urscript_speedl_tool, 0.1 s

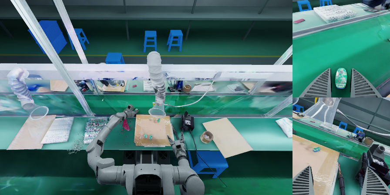R 262 1093 471, -2 38 92, 95 -28 13, 119. L -112 1223 829, 40 61 68, 86 1 -51, 45. Camera 1214, 0 77 64, 100 0 0

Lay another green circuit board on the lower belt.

speedl(in_tool([0.000, 0.000, 0.000, 0.00, 0.00, 0.00]), a=5) # right
rq_move(3) # right
speedl(in_tool([0.000, 0.000, 0.000, 0.00, 0.00, 0.00]), a=5) # left
rq_move(154) # left
